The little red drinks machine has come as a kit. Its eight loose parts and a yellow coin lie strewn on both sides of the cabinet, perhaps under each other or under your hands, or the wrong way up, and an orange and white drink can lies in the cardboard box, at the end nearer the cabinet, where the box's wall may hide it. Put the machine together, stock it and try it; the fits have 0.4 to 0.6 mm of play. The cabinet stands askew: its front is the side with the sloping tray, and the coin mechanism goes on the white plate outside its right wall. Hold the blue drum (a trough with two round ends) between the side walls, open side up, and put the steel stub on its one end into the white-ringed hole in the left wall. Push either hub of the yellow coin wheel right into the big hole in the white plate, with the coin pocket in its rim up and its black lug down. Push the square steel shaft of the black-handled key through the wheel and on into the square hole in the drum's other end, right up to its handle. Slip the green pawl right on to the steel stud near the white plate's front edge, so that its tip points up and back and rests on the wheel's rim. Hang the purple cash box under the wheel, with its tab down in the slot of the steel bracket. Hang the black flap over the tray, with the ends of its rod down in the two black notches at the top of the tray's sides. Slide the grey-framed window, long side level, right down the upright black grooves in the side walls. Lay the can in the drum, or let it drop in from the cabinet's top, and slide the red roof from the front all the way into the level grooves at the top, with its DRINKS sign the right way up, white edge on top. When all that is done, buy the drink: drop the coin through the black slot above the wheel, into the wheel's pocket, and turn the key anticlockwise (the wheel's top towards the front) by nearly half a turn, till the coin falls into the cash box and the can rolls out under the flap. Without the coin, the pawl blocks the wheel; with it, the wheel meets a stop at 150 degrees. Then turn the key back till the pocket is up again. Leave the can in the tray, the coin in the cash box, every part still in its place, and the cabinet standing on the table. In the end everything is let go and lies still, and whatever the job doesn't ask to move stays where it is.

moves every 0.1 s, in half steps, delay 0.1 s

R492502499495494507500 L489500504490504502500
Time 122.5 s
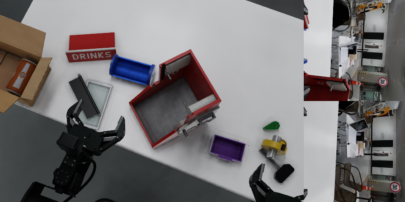C575 R583718270529519594596497471107e539689139 L475720308539507592592492461107e427686184

R484504499490490512500 L477502506483508505500
R479502496482486515500e555494478 L461494509477510510500e408478521
R472504493477482516500e575492476 L455496510472512513500e386470535
R470498493472480513500 L461492509471516519500
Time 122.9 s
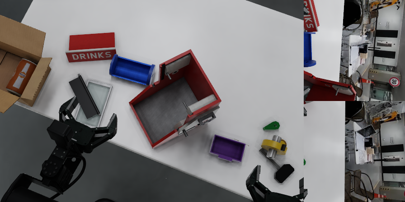C575 R579721269519532593597505478107e543689138 L469721309543523587590488459107e419684186

R469494495470482514500 L459492509471514521500
R473488497472486511500e558506520 L461488511471512521500
R475486494471488509500e561510534 L461488511472510523500e439480558
R474486492469488506500 L462482513476510525500e447484566
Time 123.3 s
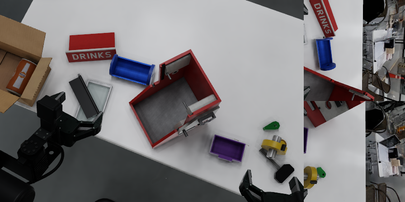C575 R571722266502557582598513488107e554690141 L461722310545552573588490453107e403679196

R474480492467492506500 L462482513476510525500
R474476492468500502500 L462480513476508525500
R475472494471504499500 L466478514478508524500
R480476500484502501500e513512563 L478480514488506514500
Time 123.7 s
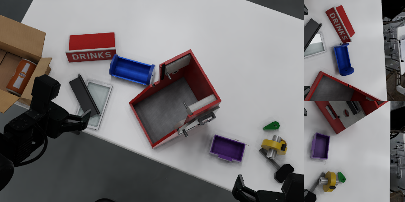C575 R564721262498576565598513487107e557694154 L453721310538573557586495449107e396677208

R496480503489506496500 L482482513492504512500
R504494491484510491500 L480490502486504513500
R499496492482510491500 L479486508488504512500
R497496492484508493500e524498532 L483488509492502510500
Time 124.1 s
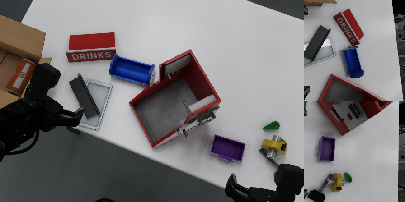C575 R562717261504582558598508481107e562695163 L449719310534581549584498446107e394677218

R495498495487506494500e525496524 L485490507494502509500e483482540
R497500496489504494500 L487490504492502510500e477476541
R495498497490504492500 L479492506492502512500
R495498497491504494500e541488505 L485492505493502507500
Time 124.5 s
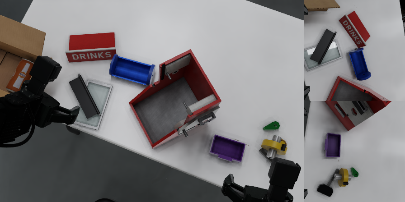C575 R562717260510585551597503477107e565694166 L447718310529585544584499445107e393675225

R494500499e538488499 L492494503
L497496505e490488510
Le489488506
L496502501
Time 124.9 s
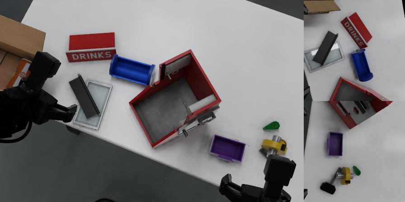C575 R561717260512587548597500476107e570693167 L446717311528586542583500445107e392674228

hold
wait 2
R500522514497498507500
R499542529493498516500
R500554536491498516500e536488528
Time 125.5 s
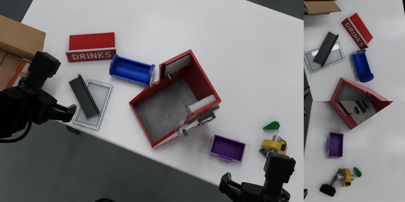C575 R561720261508588547597503477107e571693169 L446717311528587542583500445107e391673228

R499558541490498514500e546482532
R502558534487496508500
R498558535485498507500
R497558539485498505500e526484556
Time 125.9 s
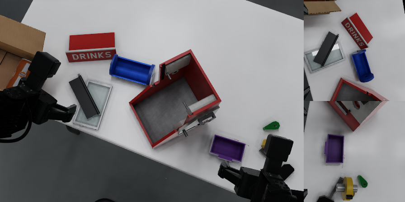C575 R561733269499593538597510477107e577690177 L446717311528587542583500445107e391673228

R491556538485498505500e529478560
R500558536480498500500
R497560537478500500500
R491556540480500502500
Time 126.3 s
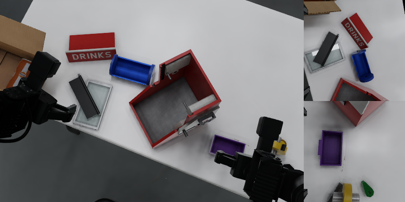C575 R560746276498597525597508476107e579687189 L446717311528587542583500445107e391673228

R492532524488500502500e511478549
R493526519488500500500e510476547
R501536518485500497500
R494534521486502499500
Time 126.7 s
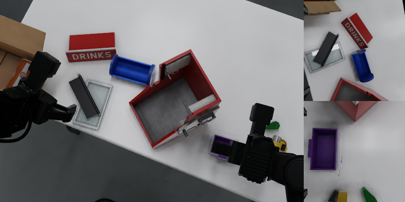C575 R559754280498599514596506474107e578683200 L446717311528587542583500445107e391673228

R491526518488502500500
R493520516490502500500
R494516511492502499500e500478535
R493514507494502499500e503478530
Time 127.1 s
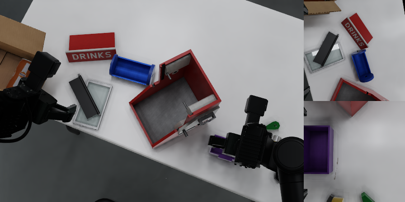C575 R558759283497600507596504472107e576680209 L446717311528587542583500445107e391673228

R503514504493500497500
R501514504492500499500
R495512507494500499500
R493510505494500499500
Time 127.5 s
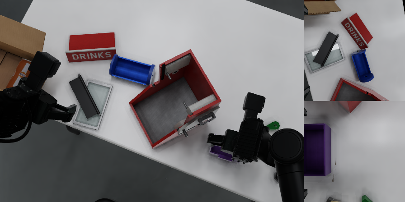C575 R559761284499600502596501471107e575677214 L446717311528587542583500445107e391673228

R494506503
R494500503
R496498501
R494500501
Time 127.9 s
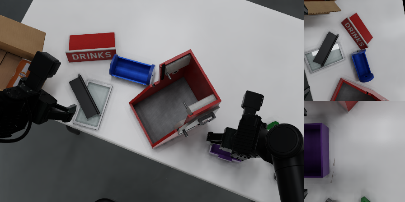C575 R558763284500600500596500471107e574675216 L446717311528587542583500445107e391673228

R494500501
R494500501
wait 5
R500520500
R498540498
R500544498
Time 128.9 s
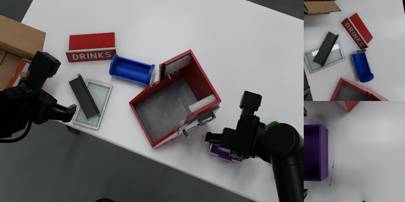C575 R558766284499600500596501471107e572675218 L446717311528587542583500445107e391673228

R502538500
R502524502
R502512500
R502504502502502498490
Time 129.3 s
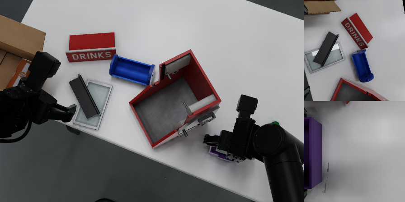C575 R557772284499600500596501471107e570674220 L446717311528587542583500445107e391673228

R502502502502502498490
R502502498500500500492
R504502497
R504502499
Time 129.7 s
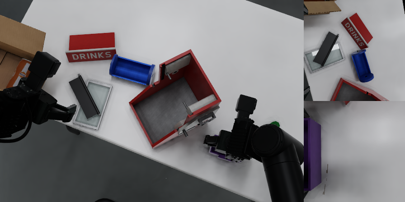C575 R557772284500600500596500471097e570674220 L446717311528587542583500445107e391673228

R506500499
hold
R502500500500500500485
R500500500500500500485
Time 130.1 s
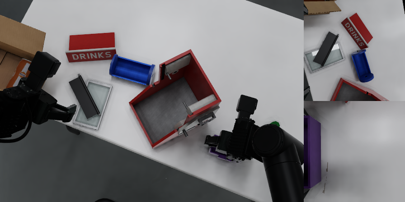C575 R558772284500600500596500471094e570674220 L446717311528587542583500445107e391673228

R500500500500500500489
R500500500500500500491
R500500500500500500491
R500500500500500500491
R500490500
R500478500
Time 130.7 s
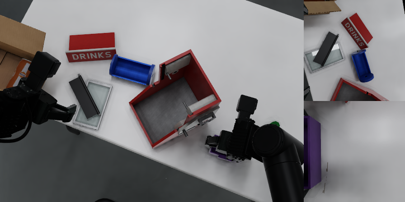C575 R558771284500600500596500471092e571674219 L446717311528587542583500445107e391673228

R500460500
R498450500e531500482
R498468502e525496490
R506492501
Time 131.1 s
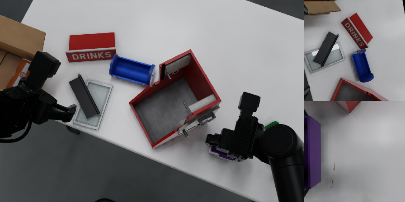C575 R557764284499600500596501471092e574675217 L446717311528587542583500445107e391673228

R502498502
hold
hold
R504500499502510502490
R508502497505520503490
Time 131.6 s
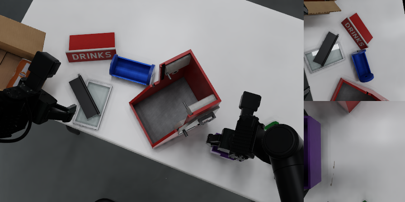C575 R558763285500600501595501469092e575675215 L446717311528587542583500445107e391673228

R508510490503530506490
R508512488503536506490
R508510490501538506490
R508510490501538506490
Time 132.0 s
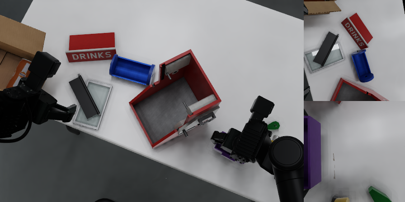C575 R560764284498600504586504450092e576679210 L446717311528587542583500445107e391673228

R507506495501540504490
R505506495501540504490
R502504498501538504490e501514471
R498502498501538506490e500512476
